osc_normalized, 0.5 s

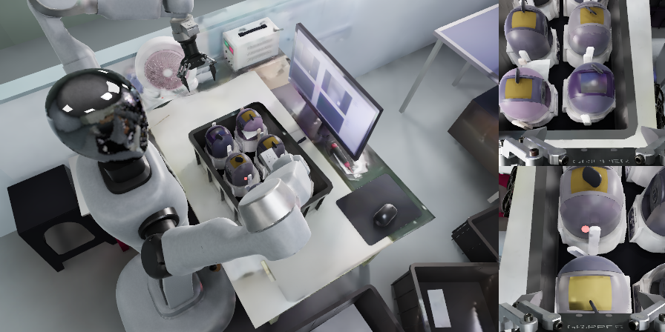R 347 -67 272, -2 37 -93, 100 6 0, 102. L 334 342 408, 2 -37 -93, -100 -5 0, 101. Camera 32 -534 1346, 26 45 -85, 87 -49 0

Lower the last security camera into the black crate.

[0.024, -0.342, 0.501, 0.000, 0.000, 0.000, -1.00, 0.000, 0.000, 0.000, 0.000, 0.000, 0.000, -1.00]
